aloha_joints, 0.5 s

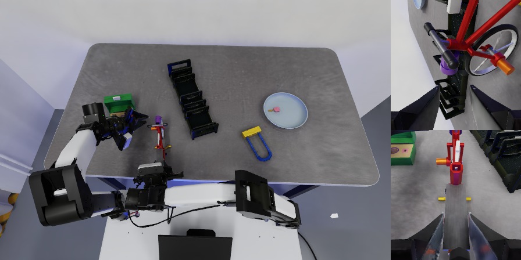R joints 90 127 98 -46 59 71, 161 159 107, 86 12 -50, 14 -99 0, 24. L joints 14 76 41 -18 56 143, 320 230 146, 51 -73 -47, -21 42 -88, 32. Camera -87 15 852, 46 2 -89, 3 -100 -1
[0.246, 1.333, 0.720, -0.311, 0.977, 2.494, 0.38, 1.571, 2.213, 1.702, -0.795, 1.033, 1.244, 0.29]

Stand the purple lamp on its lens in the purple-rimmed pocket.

[0.216, 1.374, 0.793, -0.485, 1.012, 2.767, 0.38, 1.571, 2.213, 1.702, -0.795, 1.033, 1.244, 0.00]
